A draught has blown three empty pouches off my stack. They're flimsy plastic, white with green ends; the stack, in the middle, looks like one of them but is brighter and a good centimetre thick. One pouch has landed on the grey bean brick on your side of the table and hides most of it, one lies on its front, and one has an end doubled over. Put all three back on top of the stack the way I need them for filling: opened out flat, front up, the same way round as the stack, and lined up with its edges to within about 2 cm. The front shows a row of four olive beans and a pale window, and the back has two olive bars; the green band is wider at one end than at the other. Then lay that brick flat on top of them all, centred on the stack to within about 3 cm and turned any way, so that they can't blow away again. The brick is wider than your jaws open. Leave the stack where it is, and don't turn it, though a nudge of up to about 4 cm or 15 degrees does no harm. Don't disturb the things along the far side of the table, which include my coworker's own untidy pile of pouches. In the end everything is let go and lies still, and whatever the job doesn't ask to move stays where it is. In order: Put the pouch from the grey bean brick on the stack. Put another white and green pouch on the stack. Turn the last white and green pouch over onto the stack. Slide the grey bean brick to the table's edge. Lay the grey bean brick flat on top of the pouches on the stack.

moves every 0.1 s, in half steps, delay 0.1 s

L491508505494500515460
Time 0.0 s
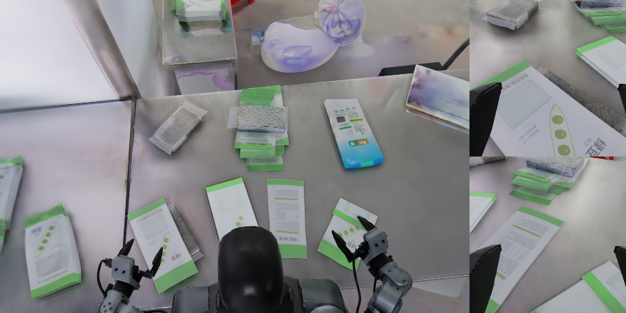C563 R576713305456529585589505545082e570712231 L438713292529526592596497471081e459722230

L483516510488502527460
L482514508490502526468
L481516506488502527487e481474474
L477518508486500533495e479470470
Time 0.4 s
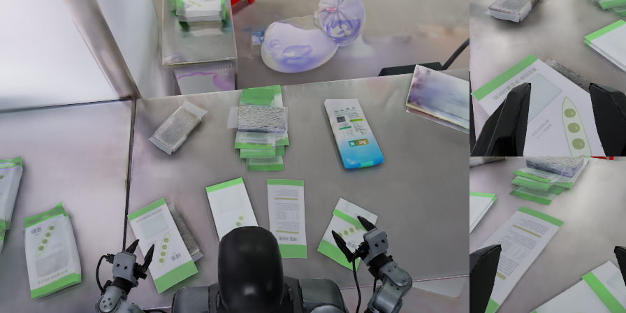C563 R576713305456529585589505545082e570712231 L436715293527533591595506470040e457721230

L486512508490502526500
L484510513492502527500
L476514511486502533500
L482512508488502527500
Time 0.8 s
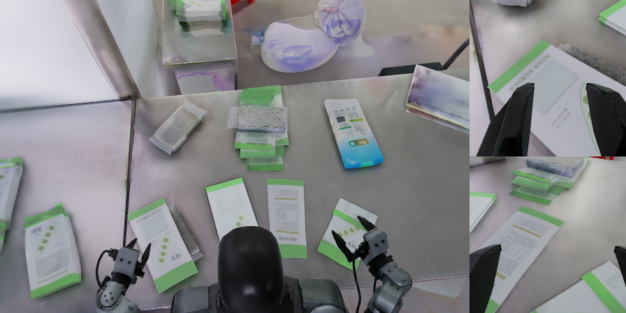C563 R576713305456529585589505545082e570712231 L433718295520544587593521468036e454717226

L479514507487500530500
L475518509486500533500e483478489
L481512506489500529500e483480491
L481514506489502529500
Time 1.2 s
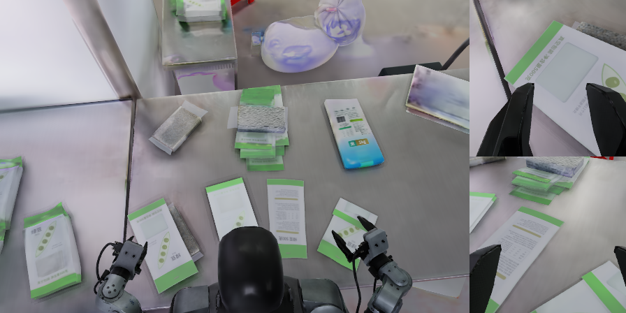C563 R576713305456529585589505545082e570712231 L430721296513553584588532466036e451715226

L475514509487500535500
L479512507489502529500
L479512507489502529500
L474514507487504535500
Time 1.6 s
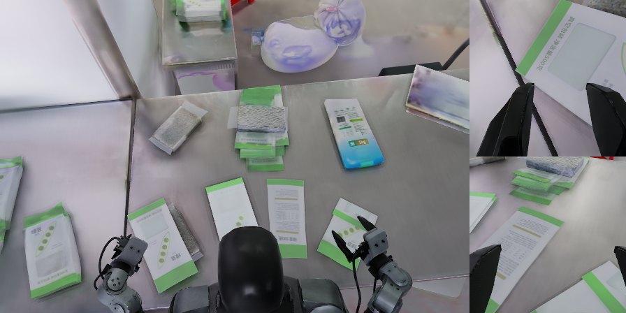C563 R576713305456529585589505545082e570712231 L426724298504561579580545461036e448712225

L478510505491502528500
L479512503494506531500
L479514503494510535500
L477516499496518541500
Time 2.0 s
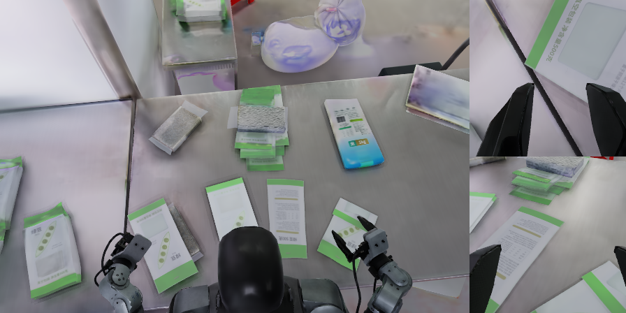C563 R576713305456529585589505545082e570712231 L423726299495565576570556456036e447711225

L477514499497524540500
L482512496503530537500
L487510493505534534500
L492508490509538529500
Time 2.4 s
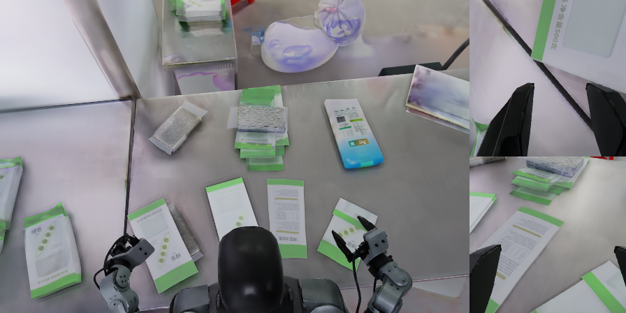C563 R576713305456529585589505545082e570712231 L420730299492565576549569447036e447709223

L495506487512540525500
L496502484513540523500
L496500484513540523500
L496502484513540523500
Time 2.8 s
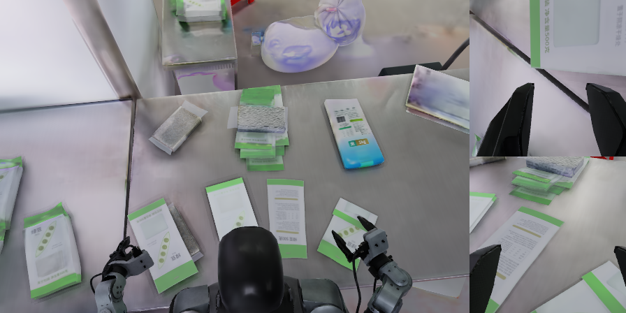C563 R576713305456529585589505545082e570712231 L420732297501560580526577442036e446707222

L495502482513540523500
L496502481513540520500
L496502481513538520500
L497500486510526513500
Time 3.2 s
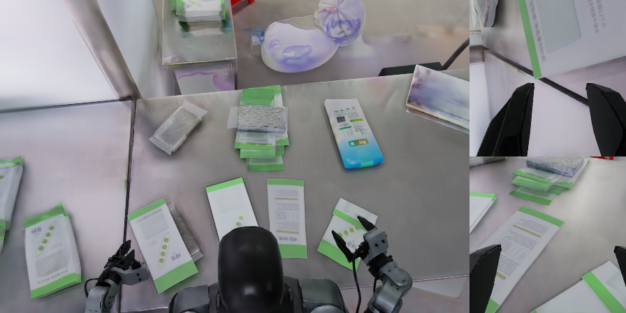C563 R576713305456529585589505545082e570712231 L420734294514555583502583445036e442706226

L498502485507524512500
L498500488507524512500
L496500489508524514500
L496502484507522512500
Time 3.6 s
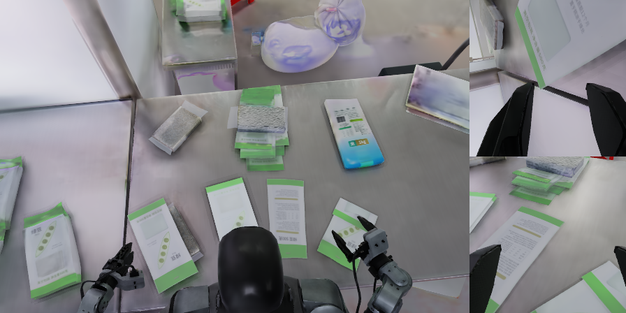C563 R576713305456529585589505545082e570712231 L420734293523552582488585449036e439706231

L496504481504522511500e480470509
L496506481502522512500
L500506488503518510500
L497506490504518511500
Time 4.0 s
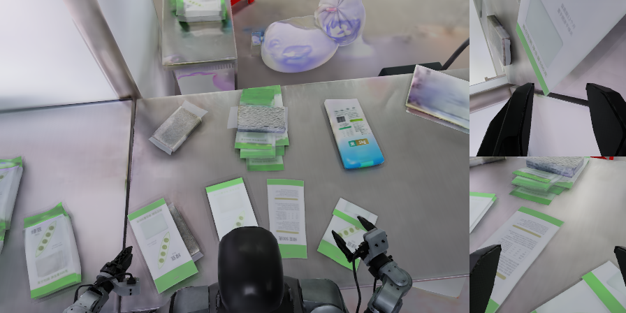C563 R576713305456529585589505545082e570712231 L420735291532550581475586456036e436702234

L496504493507520512500e484458500
L497504490505524513500e482454505
L499504494506518510500
L497504495508518510500
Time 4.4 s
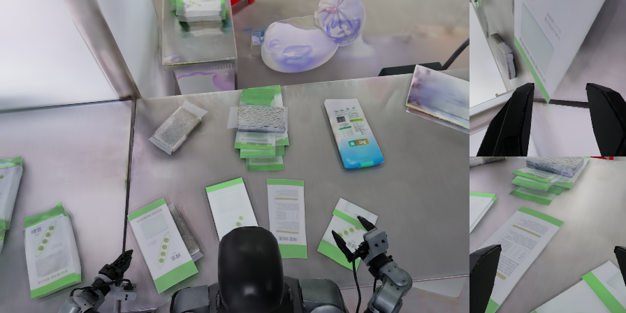C563 R576713305456529585589505545082e570712231 L420736289537551578465585461036e433697234

L496502493508520510500
L495504491507522512500
L496504493506518510500e492476514
L495502496504510507500e493478508
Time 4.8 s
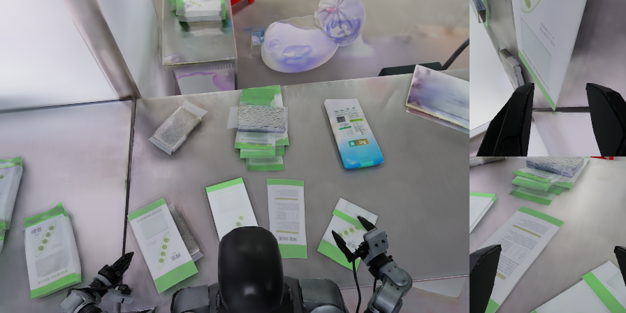C563 R576713305456529585589505545082e570712231 L420737288544549575457585470036e432695237

L496496500
L497496502
L497494502
L495494503
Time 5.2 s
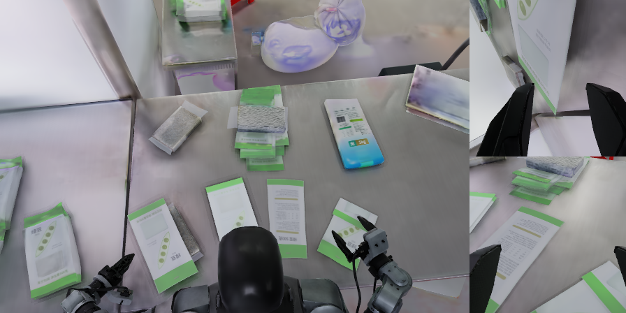C563 R576713305456529585589505545082e570712231 L420738287547550573453584473036e431692238

L497494502
L497496502
L499496503
hold
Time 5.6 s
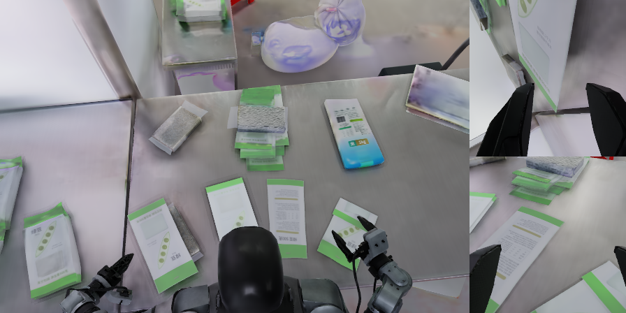C563 R576713305456529585589505545082e570712231 L420737287546550574453584473036e431692238

hold
hold
hold
L507506508
L515512515
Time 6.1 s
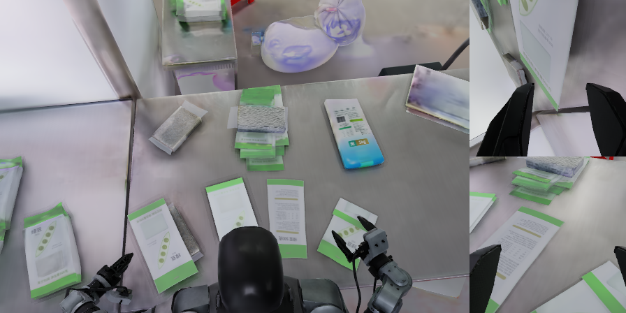C563 R576713305456529585589505545082e570712231 L420737287546549574453584473036e431692238

L521514521
L521514518
L519512517e500498500
L519510517e500496500
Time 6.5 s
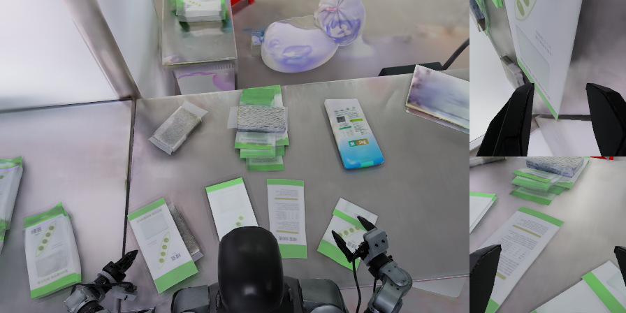C563 R576713305456529585589505545082e570712231 L422739290545550574452584473036e432694237

L518512515
L517510514
L515510510
L515510510
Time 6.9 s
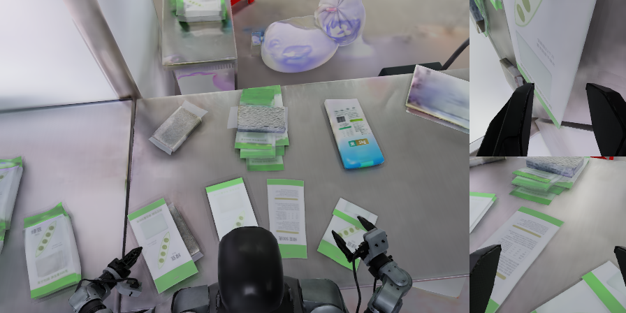C563 R576713305456529585589505545082e570712231 L424741292545550574452584473036e432693237

L512508509
L512506509
L509506509
L511506508
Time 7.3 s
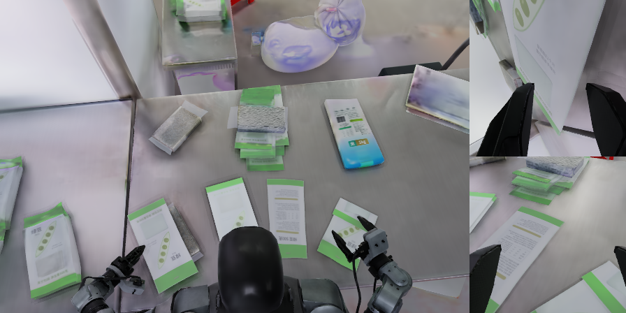C563 R576713305456529585589505545082e570712231 L426742294545550574452583473036e432695237

L511506508
L511506508
L511506508
L511506508
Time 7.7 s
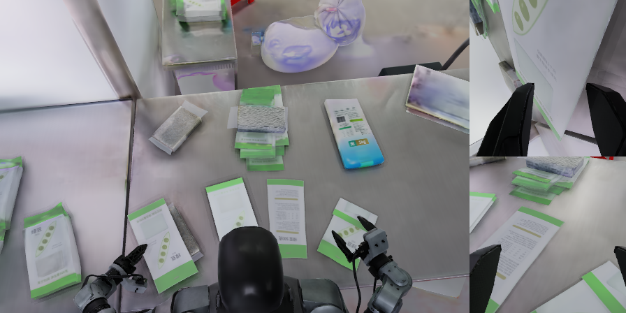C563 R576713305456529585589505545082e570712231 L427743295545550574452583473036e432696237

L511506508
L510506510
L510506510
L511506508
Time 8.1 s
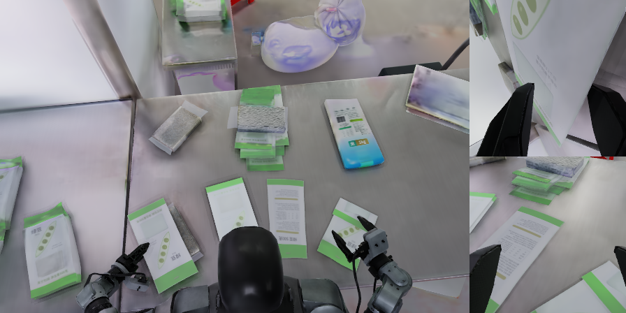C563 R576713305456529585589505545082e570712231 L428744296545550574452583473036e432697237

L510504506
L507502505502500499464
L505502504502500499464
L505500504502500499478
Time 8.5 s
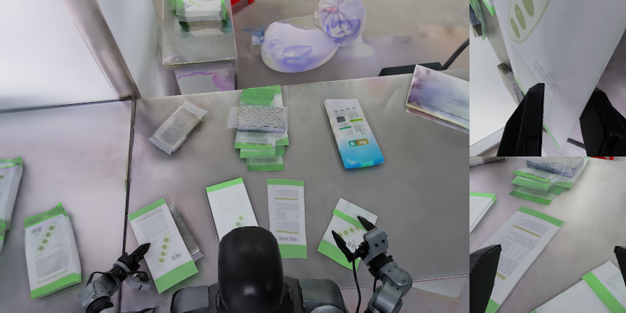C563 R576713305456529585589505545082e570712231 L430744297546549574453584474018e433697237

L500510496495500503485
L500512496495500503485
L500510496495500503485
L500510496
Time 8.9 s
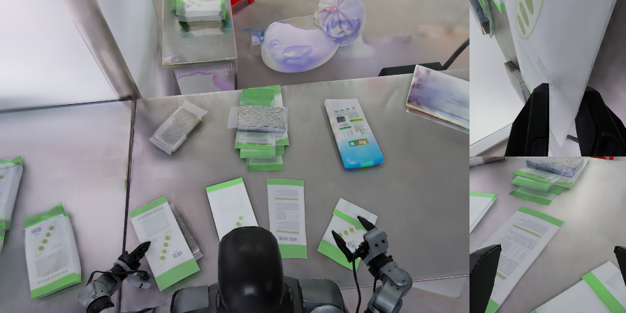C563 R576713305456529585589505545082e570712231 L430743298546547575454585475015e433698237

L499510494
L499510494
L499510494
L499508494
L499508494
L499508494
L499508494
L499508494
L499508494
L499508494
L499508494
L499508494
L500496496497500499490
L500484496
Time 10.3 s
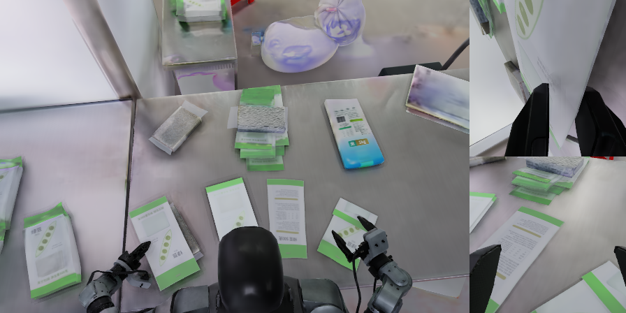C563 R576713305456529585589505545082e570712231 L430743298546547575454585475015e433698237

L501472497500500496490
L502464499502500495490
L504460503505500493490
L503458505505500493487
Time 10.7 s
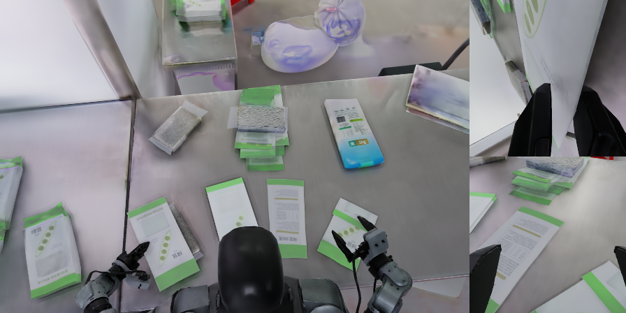C563 R576713305456529585589505545082e570712231 L430740297547548575455585474012e432695236

L501462506505502493489
L506464510505502493490
L511464512507502492492
L515462515507502492493
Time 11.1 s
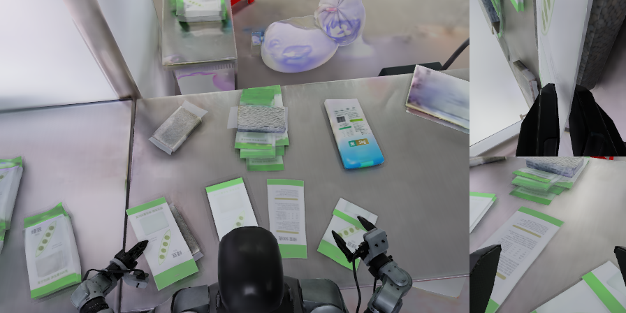C563 R576713305456529585589505545082e570712231 L431735298549546574457587475007e432693236

L516460516509504491494
L519460517509504491495
L520458516508504489500
L519458517510504490500
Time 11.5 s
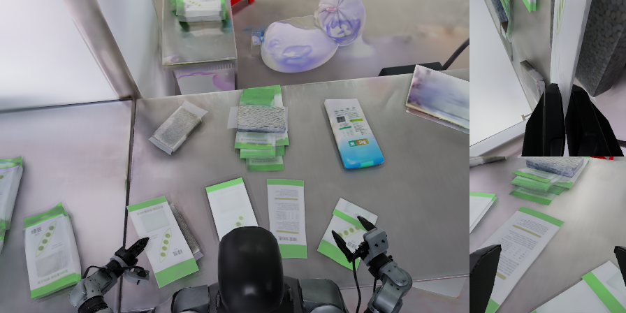C563 R576713305456529585589505545082e570712231 L432731299550544574459588476003e432692236

L515464515510502490500
L510468513511502491497
L506472510512502493497
L506474510512502493497
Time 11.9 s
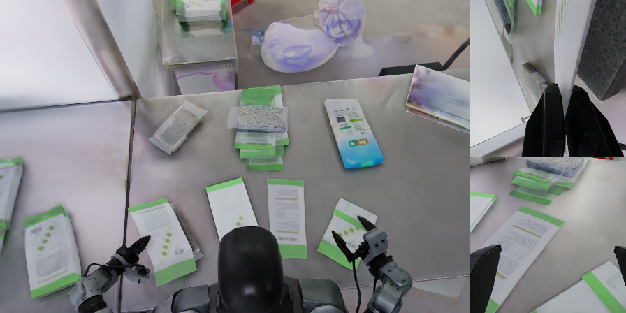C563 R576713305456529585589505545082e570712231 L434729300552544573460588476003e432692236

L503476510510500494497
L503478510510500494497
L503480510509500495497
L503486505505500497497
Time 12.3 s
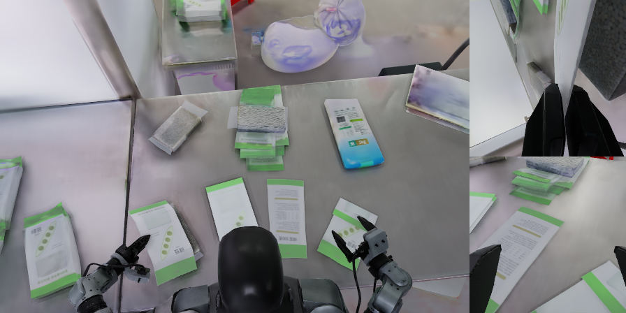C563 R576713305456529585589505545082e570712231 L434728301553541574461590478003e432692236

L502492503
L501496502
hold
hold
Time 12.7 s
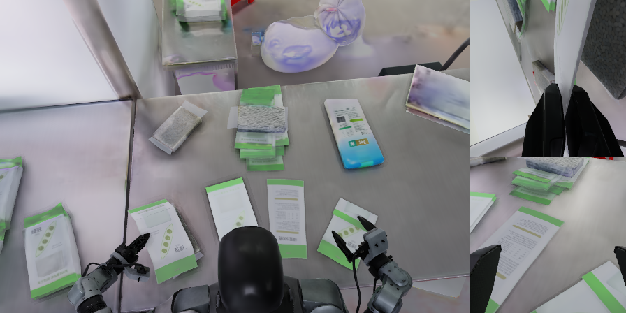C563 R576713305456529585589505545082e570712231 L435726301553539575462590480003e432692236

L513500502500502500497
L524498507500504500497
L531494510502506499497
L531494510
L531494510502504499497
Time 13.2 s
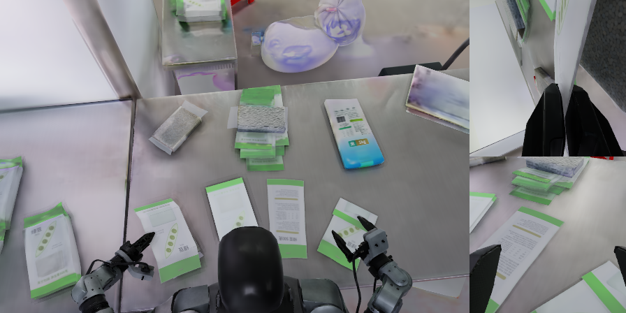C563 R576713305456529585589505545082e570712231 L438726302555539574462590481003e432692236

L532494512
L532494512502504499497
L523496508
L522498506499504498497
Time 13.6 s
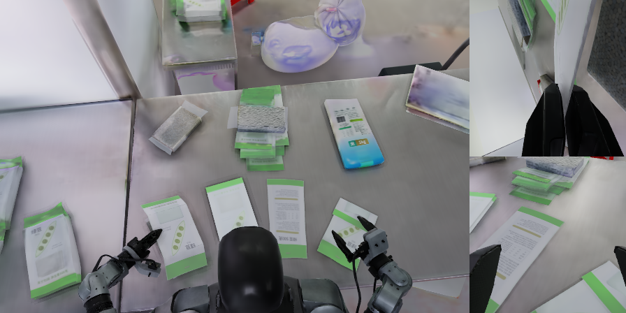C563 R576713305456529585589505545082e570712231 L444725304557538572461591483003e432692235

L524498507
L531496510499504498497
L534494511501504497497
L533498509501504497497
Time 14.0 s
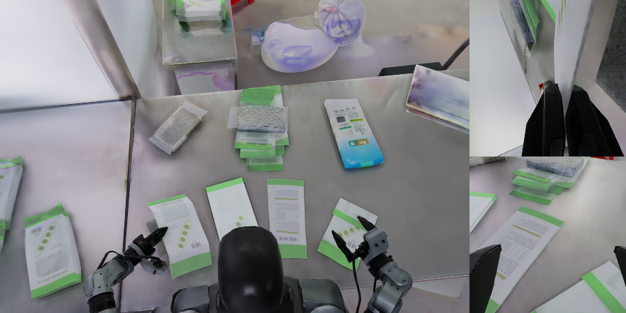C563 R576713305456529585589505545082e570712231 L448724305559539571461591483003e432693235

L534496511502504499497
L534496511502504499497
L523496508
L523496508501502497497
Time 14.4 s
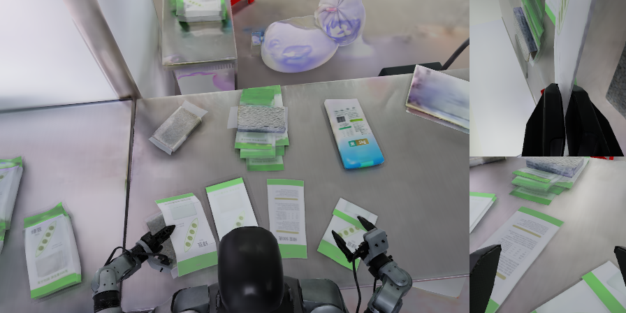C563 R576713305456529585589505545082e570712231 L454724307562538569461591485003e432693235

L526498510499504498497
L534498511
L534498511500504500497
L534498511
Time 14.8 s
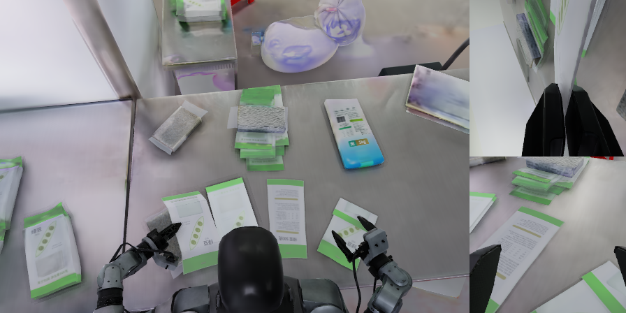C563 R576713305456529585589505545082e570712231 L458723308563538567461591485003e432693236

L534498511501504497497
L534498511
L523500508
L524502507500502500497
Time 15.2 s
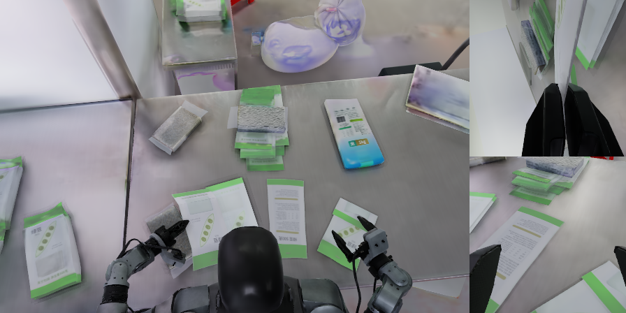C563 R576713305456529585589505545082e570712231 L463723310565537566461591487003e431694238

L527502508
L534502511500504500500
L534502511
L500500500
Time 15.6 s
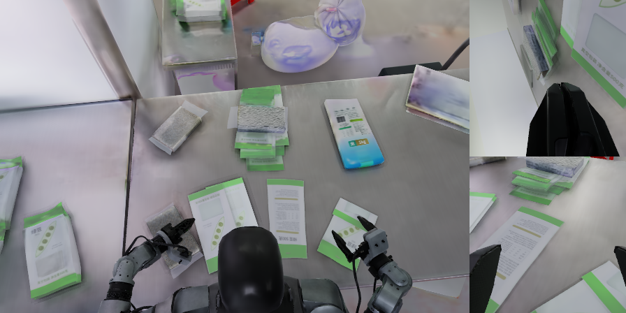C563 R576713305456529585589505545082e570712231 L469723312566537565460591488000e431694239

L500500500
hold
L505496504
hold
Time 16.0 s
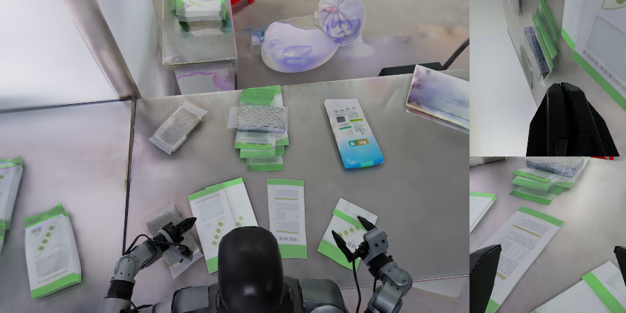C563 R576713305456529585589505545082e570712231 L469723312566538565461591488000e431694240

hold
L501506502489490501530
L499514503476480502530
L498516501469474501521
L495514503469472501500
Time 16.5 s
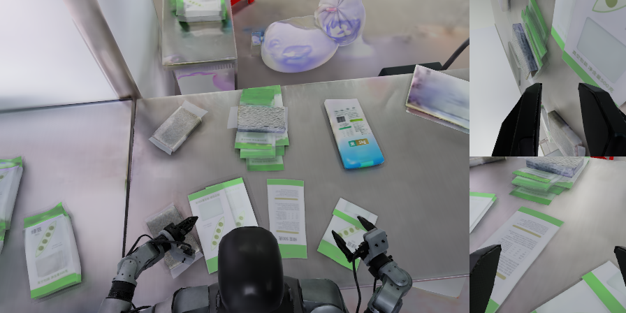C563 R576713305456529585589505545082e570712231 L469725312561545565461589476026e431693239

L496512505469472501500
L496514505466472501500
L495516503466470501500
L495520498464470502500
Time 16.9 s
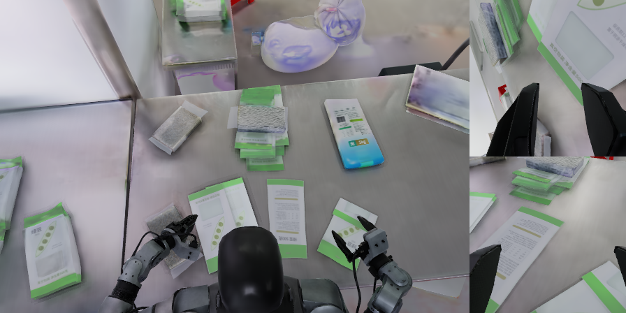C563 R576713305456529585589505545082e570712231 L468727313550558564465581453029e430691240

L495520498464470502500
L495520498464470502500
L495522498464470502500
L494524497463470500500
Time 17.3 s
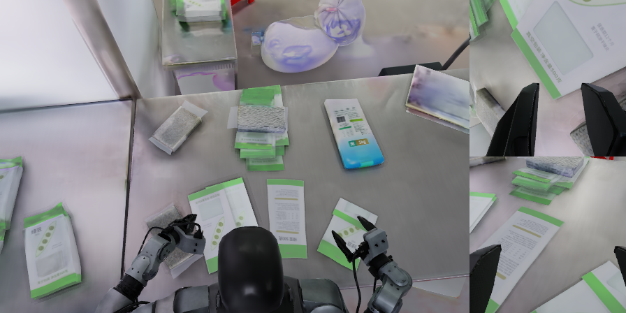C563 R576713305456529585589505545082e570712231 L467730313538571559474569432029e429688244

L493526495463470500500e497490543
L491528491462468501500
L491530489460468502500
L489534485458470503500
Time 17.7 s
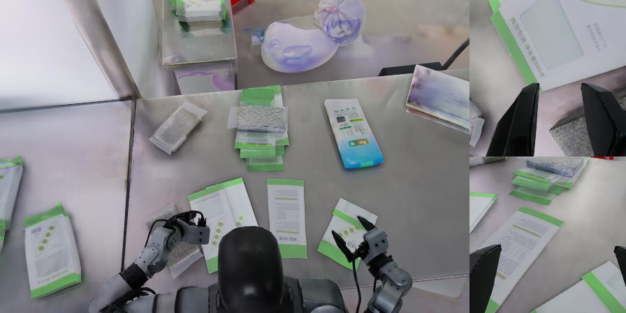C563 R576713305456529585589505545082e570712231 L467732314529582550487555418029e429687252

L493532483469480501500
L493530483471482502500
L491524489474480503500
L493516499477480504500
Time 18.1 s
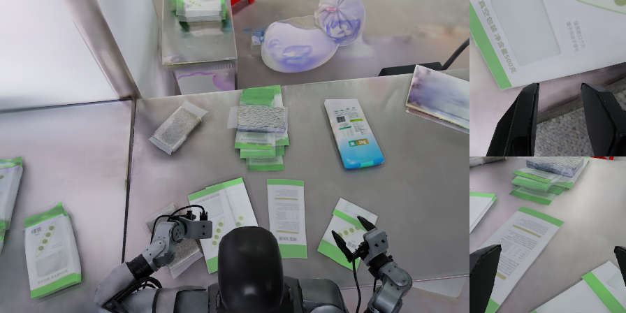C563 R576713305456529585589505545082e570712231 L467736312524590537498538408029e429689259

L489518497478482505500
L488516500478482505500
L490514499480482504500
L492510502486486503500
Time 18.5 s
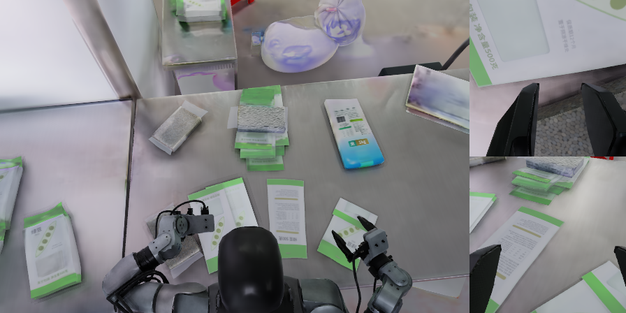C563 R576713305456529585589505545082e570712231 L466738312520595526507525403029e431693265

L491510500486486503500
L493508504484484504500
L492508507482482505500
L491506505487486505500
